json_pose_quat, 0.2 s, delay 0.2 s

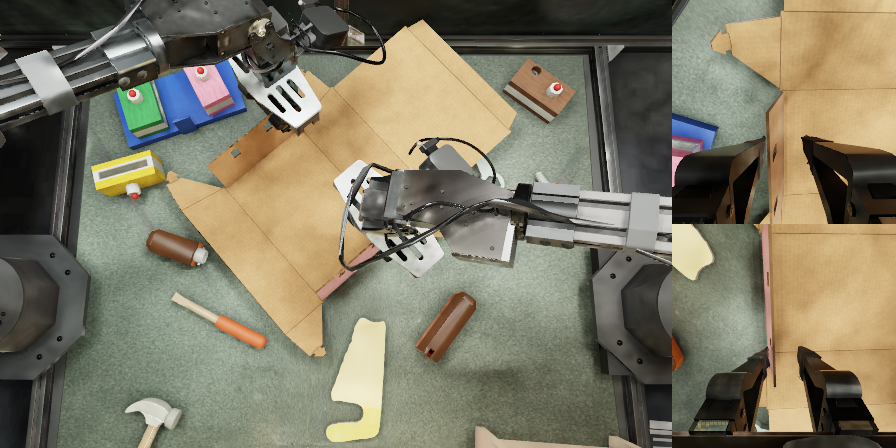R 101 -47 79, 4 3 -100, 75 66 5, 27. L 267 90 84, -4 -6 -100, -75 -66 7, 27. Camera -1 2 712, 18 1 -98, 1 -100 0
{"right": {"position": [0.101, -0.047, 0.079], "rotation": [0.012, 0.409, 0.912, 0.024], "gripper": 0.027}, "left": {"position": [0.267, 0.090, 0.084], "rotation": [0.034, 0.912, -0.409, -0.009], "gripper": 0.027}}

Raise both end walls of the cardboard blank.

{"right": {"position": [0.107, -0.046, 0.076], "rotation": [0.011, 0.413, 0.911, 0.024], "gripper": 0.026}, "left": {"position": [0.255, 0.080, 0.075], "rotation": [0.024, 0.908, -0.417, -0.008], "gripper": 0.026}}
